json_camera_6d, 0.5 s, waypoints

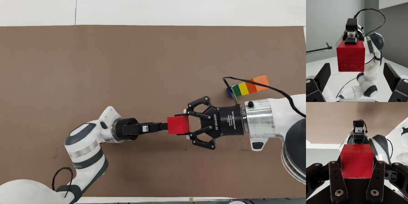R 77 66 473, -86 14 49, 9 99 -12, 49. L 35 74 482, 86 -13 -49, -50 -7 -86, 87. Camera 752, 1 -12 -99
{"right": {"position": [0.077, 0.066, 0.473], "rotation": [0.499, 0.057, 0.865, 0.091, 0.989, -0.117], "gripper": 0.049}, "left": {"position": [0.035, 0.074, 0.482], "rotation": [-0.079, -0.990, 0.121, -0.499, -0.066, -0.864], "gripper": 0.087}}

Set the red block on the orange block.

{"right": {"position": [0.225, 0.002, 0.466], "rotation": [0.833, -0.090, 0.547, 0.169, 0.981, -0.096], "gripper": 0.010}, "left": {"position": [-0.058, 0.085, 0.505], "rotation": [-0.091, -0.989, 0.118, -0.498, -0.058, -0.865], "gripper": 0.088}}
